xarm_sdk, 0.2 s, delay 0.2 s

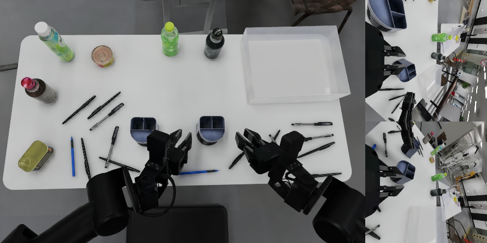R 410 -202 139, 72 43 -55, 35 -90 -25, 25. L 414 -22 141, 70 -46 -55, -39 -89 25, 24. Camera 302 6 847, 22 -4 -98, -4 -100 3
right.set_servo_cartesian([410.2, -201.8, 139.5, -155.3, -53.0, 0.8])
right.set_gripper_position(201)
left.set_servo_cartesian([414.0, -22.4, 141.4, 155.1, -52.8, -3.3])
left.set_gripper_position(195)

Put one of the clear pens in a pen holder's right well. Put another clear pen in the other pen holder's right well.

right.set_servo_cartesian([406.6, -227.5, 133.3, -165.4, -44.6, 12.0])
right.set_gripper_position(247)
left.set_servo_cartesian([416.9, 36.9, 138.5, 164.1, -41.7, -8.3])
left.set_gripper_position(248)
